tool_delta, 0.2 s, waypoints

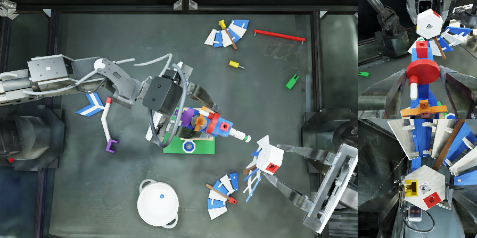R 175 420 -42, -77 48 43, -43 12 -90, 50. L 56 426 32, 89 27 -37, -39 2 -92, 42. Camera 694, -2 100 9, 100 2 0

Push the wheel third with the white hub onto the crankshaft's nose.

R498499504504499491458 L500500500500500500458
